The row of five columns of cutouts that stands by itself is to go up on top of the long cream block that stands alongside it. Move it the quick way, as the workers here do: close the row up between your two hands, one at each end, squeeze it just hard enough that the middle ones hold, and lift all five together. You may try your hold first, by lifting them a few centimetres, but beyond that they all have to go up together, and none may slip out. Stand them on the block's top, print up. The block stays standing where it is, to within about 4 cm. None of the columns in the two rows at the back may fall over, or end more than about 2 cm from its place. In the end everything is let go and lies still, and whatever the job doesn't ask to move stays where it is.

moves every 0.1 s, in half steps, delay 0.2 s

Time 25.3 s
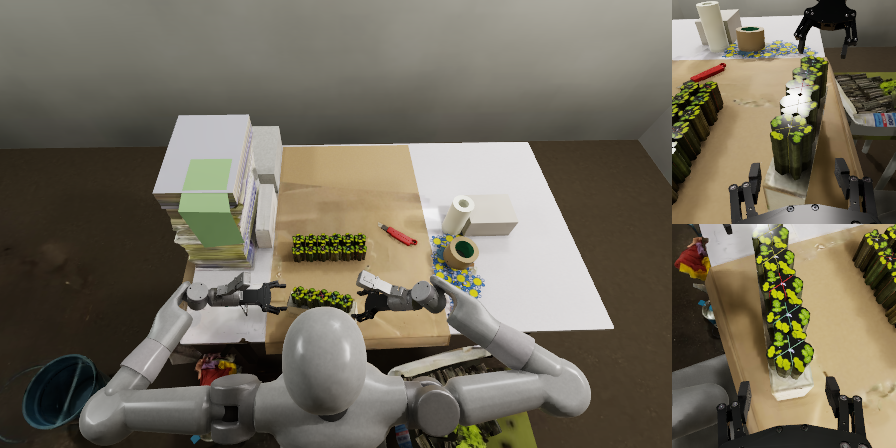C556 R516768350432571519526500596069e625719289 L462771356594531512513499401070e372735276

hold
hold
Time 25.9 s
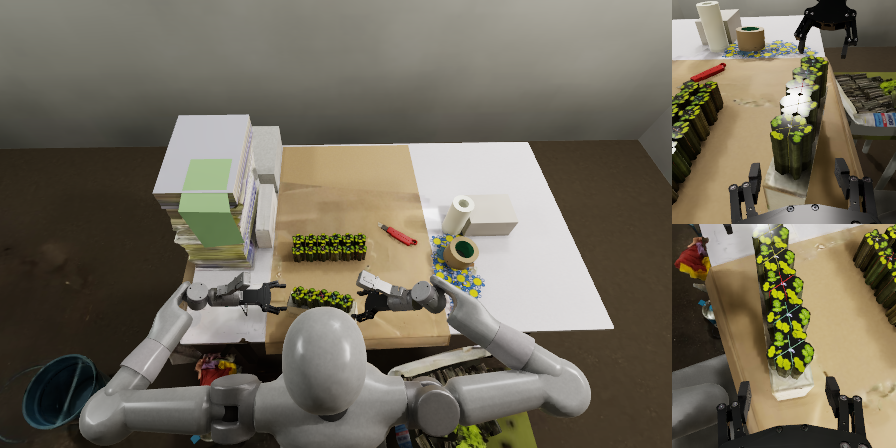C556 R516768350432571519526500596069e625719289 L462771356594531512513499401070e372735276

done
